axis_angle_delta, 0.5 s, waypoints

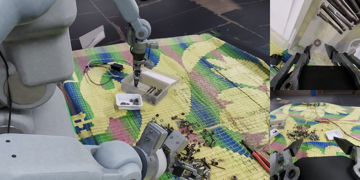R 295 -318 234, 77 24 -59, 29 -96 -2, 101. L 423 328 43, -9 1 -100, -37 -93 2, 42. Camera -22 -692 809, 32 74 -59, 92 -40 0

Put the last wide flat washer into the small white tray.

left position: 0.1 0.4 -1.8; rotation: 0.66 -0.15 -0.74 0.6; gripper: 4.4
